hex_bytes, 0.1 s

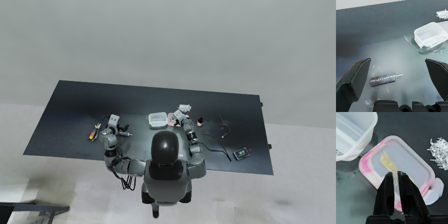R 84 1154 581, -38 74 55, 76 -8 64, 6. L -266 1007 482, 32 60 73, 93 -4 -38, 82. Camera 1197, 1 87 49, 100 -2 0

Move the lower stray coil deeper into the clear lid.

8137FB83D7AD823874F9B800800800800800800000
